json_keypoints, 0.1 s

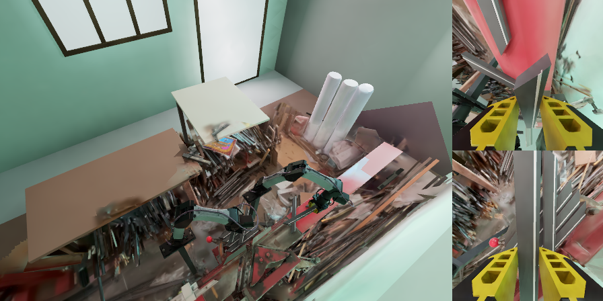R 143 13 104, -16 19 -97, 78 63 -1, 27. L 320 486 104, -5 -32 -95, 99 -11 -1, 28. Camera 496 -287 1349, -54 36 -76, 55 83 0
{"right": {"points": [162.4, -10.4, 220.2, 124.5, -2.4, 104.2, 161.4, 27.4, 103.9]}, "left": {"points": [325.5, 524.4, 217.4, 343.9, 483.5, 103.5, 296.3, 488.9, 104.0]}}

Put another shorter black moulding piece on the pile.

{"right": {"points": [156.2, -14.6, 210.7, 135.5, 8.6, 94.4, 151.0, 21.2, 95.9]}, "left": {"points": [325.5, 524.3, 217.3, 329.8, 485.1, 103.6, 309.9, 487.3, 103.8]}}
